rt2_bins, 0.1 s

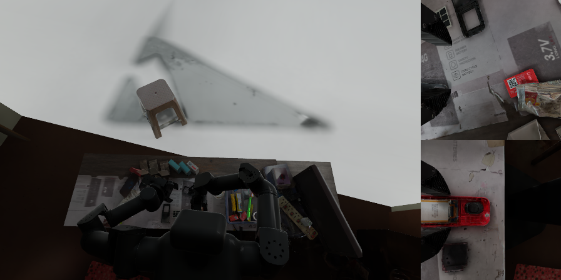R 188 37 23, -34 -1 -94, -1 100 0, 45. L 275 201 68, -5 -14 -99, 94 -34 -1, 64. Camera 72 -33 1373, 40 2 -92, 4 -100 0

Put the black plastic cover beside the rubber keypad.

0 129 127 128 128 128 128 172 128 128 128 128 128 128 100
